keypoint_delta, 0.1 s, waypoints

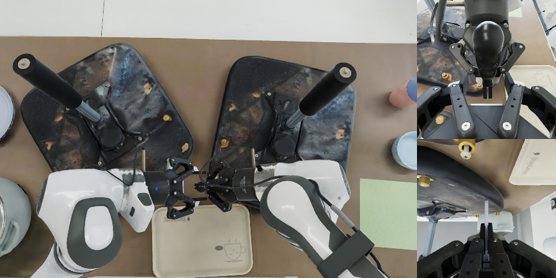R -11 712 -16, -83 55 -5, 5 0 -100, 5. L -6 678 -14, 80 60 3, 4 0 -100, 61. Camera 874, 1 99 15, 100 -1 0

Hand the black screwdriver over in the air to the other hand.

R500500500499500493499499504 L497496498501499507499498498
